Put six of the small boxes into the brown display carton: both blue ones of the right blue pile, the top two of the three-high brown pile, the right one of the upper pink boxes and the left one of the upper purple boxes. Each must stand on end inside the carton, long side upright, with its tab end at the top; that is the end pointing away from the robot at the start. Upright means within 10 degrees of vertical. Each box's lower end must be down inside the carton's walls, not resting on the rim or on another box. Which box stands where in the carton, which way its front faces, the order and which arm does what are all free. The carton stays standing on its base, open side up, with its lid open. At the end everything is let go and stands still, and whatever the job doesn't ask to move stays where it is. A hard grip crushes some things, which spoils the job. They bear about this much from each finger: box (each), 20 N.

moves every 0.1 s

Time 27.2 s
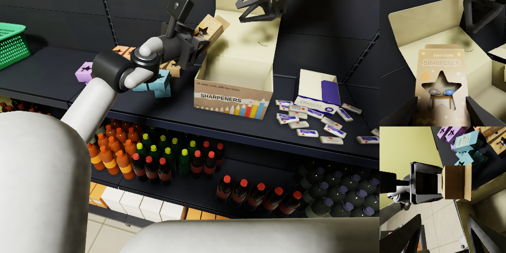C547 R532533374413550496538571559052e580502295 L512547375574506567564525427044e433578276

R505503502 L508498491504504499500
R505502502 L508501491503504499500
R504502501 L506501492502503500500
R504502501 L506500493502503500500e493493498
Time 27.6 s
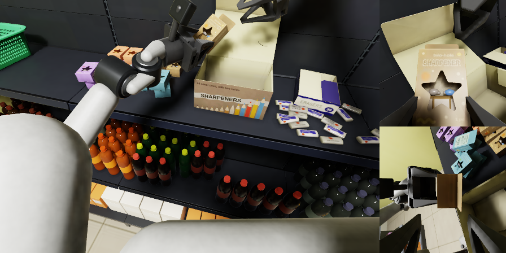C547 R533534374413550496538571559052e580503295 L515547372577502564561527426044e433579274

R503502501 L506499493502503500500e492491498
R504502501 L505500494502503500500
R504502501 L503496496
R504501501 L502497497
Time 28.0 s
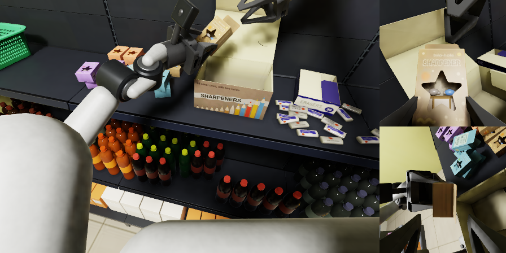C547 R534534374413550496539571559052e581503295 L517547370579500562559529425044e431578273

R502500501
R502501500
hold
hold
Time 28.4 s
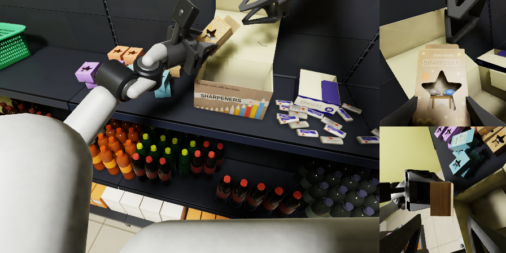C547 R535535374414550497539571559052e581503295 L517547370579500561559529424044e431578273

hold
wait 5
R494503500501501500500
R489508499
R483513498
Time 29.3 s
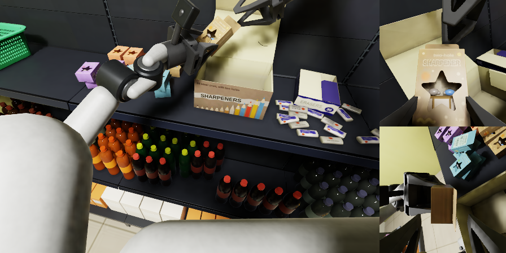C547 R531536374413550498539570560052e582504294 L517547370579500561559529424044e431577273

R480514499
R480512499 Le494490501
R481510498 Le493489501
R486507498500499499495 L499497502
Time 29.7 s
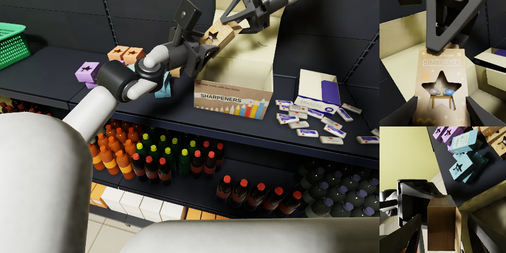C547 R524541374414550498540570559051e583506295 L518548369580501561558529424044e430576273

R490504499500499499495 L499498502
R495502500501500500495 L499498501
R497501500500500500495 L500498500e493489501
R499501499499500500495 Le494489501
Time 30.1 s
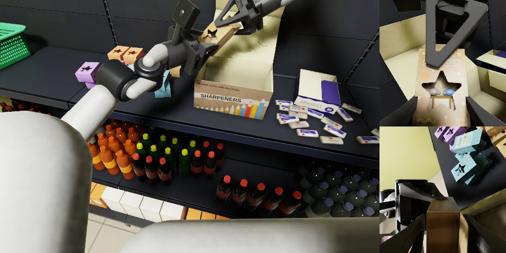C547 R521542373414550498539570560042e582507296 L517547369579500561558529424044e429575274

R501500500499501500495
R501500500500500499495
R501500500500500499495
R501500499499500500495
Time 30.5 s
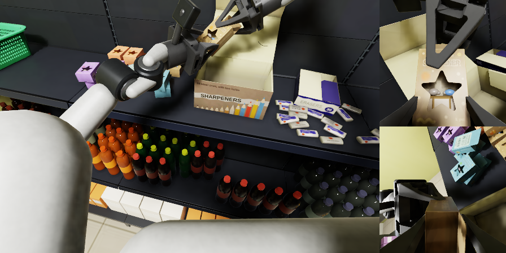C547 R521542374414550498539570560035e582507296 L517547369579500561558529424044e428573274

R501499499500500500495
R500499499500500500495
R501499500500500500495 L500498500
R500499500500500500495 L500497501
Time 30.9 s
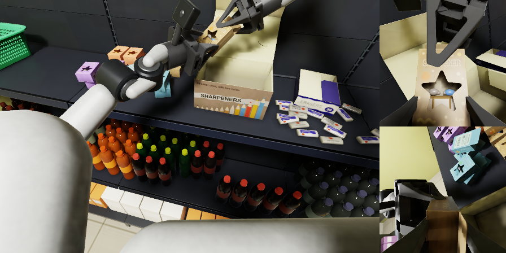C547 R521542373414551498539570560028e582507296 L517547369579500561558529424044e428573274

R500499500500500500495 L500498501
R500499500500500500495 L499498501
R500499500500500500495 L499498500
R500499500500500500508 L500498500500500500520
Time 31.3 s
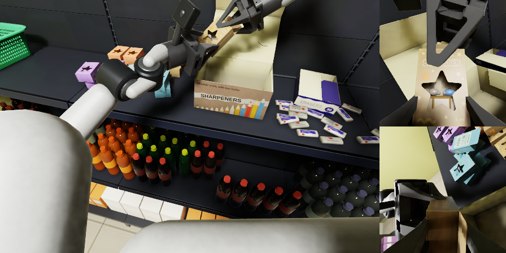C547 R521542373414551498539570560028e582507296 L517547369579500561558529424047e428573274

L500499500500500500520
L500499500500500500513
hold
hold
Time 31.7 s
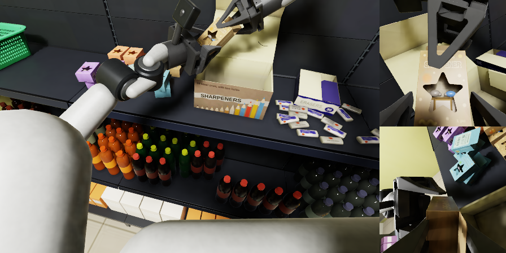C547 R521542373414551498540570560028e582507296 L517547369579500561558529424063e428573274

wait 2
R506492503 L492497494
R513486505 L484493488
R515487507502498496500 L475496497495498502500
R511489507505496492500 L471504510490495505500
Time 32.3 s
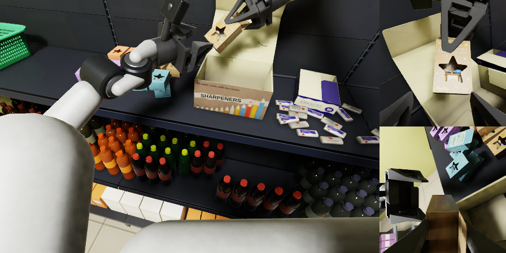C547 R527540376416554498542567561028e580505296 L510546368578504563560526425063e424570271

R502492504504496495500 L479505511492496505500e487476500
R496496502505495495500 L484502515492496505500e491474507
R497501503507493492500 L481502523490494506500
R498500503507494492500 L481503523491494505500
